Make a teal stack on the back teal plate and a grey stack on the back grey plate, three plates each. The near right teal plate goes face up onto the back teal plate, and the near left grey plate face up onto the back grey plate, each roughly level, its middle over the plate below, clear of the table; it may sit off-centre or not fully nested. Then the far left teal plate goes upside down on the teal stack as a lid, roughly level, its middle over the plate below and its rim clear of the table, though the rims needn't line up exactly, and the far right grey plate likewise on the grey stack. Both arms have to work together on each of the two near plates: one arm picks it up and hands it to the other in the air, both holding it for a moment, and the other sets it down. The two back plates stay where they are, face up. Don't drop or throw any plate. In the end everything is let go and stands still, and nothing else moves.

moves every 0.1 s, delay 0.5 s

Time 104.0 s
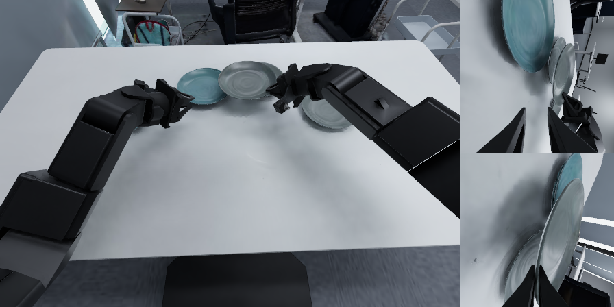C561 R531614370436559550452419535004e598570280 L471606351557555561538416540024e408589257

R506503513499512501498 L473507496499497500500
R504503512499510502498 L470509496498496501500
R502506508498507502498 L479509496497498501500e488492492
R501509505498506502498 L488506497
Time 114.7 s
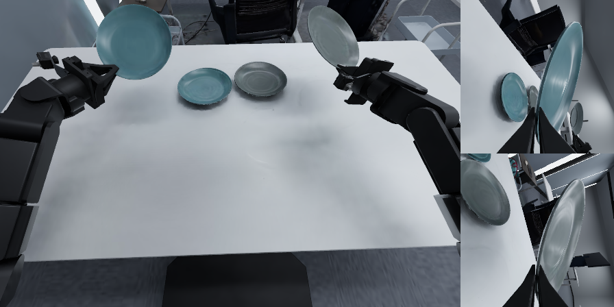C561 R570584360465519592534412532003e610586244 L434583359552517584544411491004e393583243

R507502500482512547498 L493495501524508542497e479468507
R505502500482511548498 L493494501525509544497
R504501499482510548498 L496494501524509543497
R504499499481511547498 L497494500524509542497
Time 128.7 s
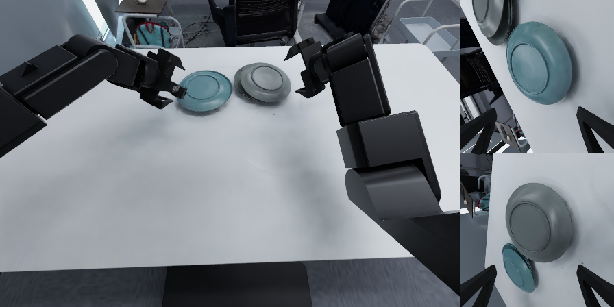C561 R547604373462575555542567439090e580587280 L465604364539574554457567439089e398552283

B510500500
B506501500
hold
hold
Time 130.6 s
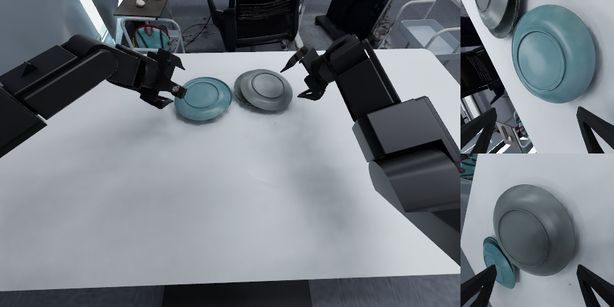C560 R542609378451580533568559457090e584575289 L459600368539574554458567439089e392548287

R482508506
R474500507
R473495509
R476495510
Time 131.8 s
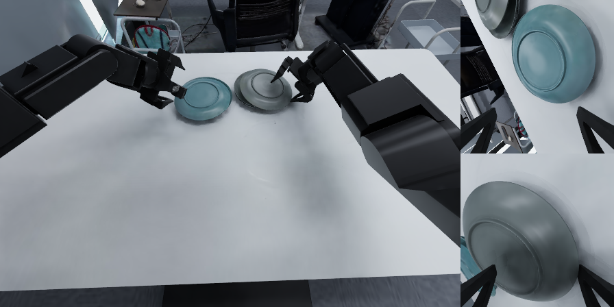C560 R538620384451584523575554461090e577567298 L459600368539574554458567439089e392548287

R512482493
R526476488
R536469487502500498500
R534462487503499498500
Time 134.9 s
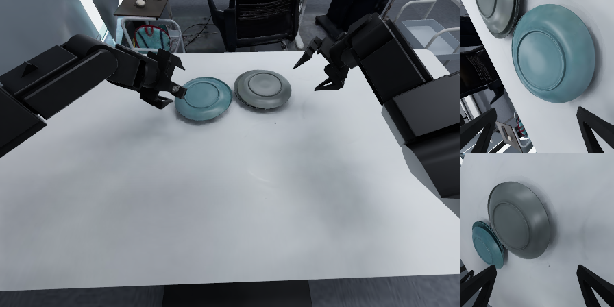C560 R551601376451584523576554463090e593565292 L459600368539574554458567439089e392548287

done
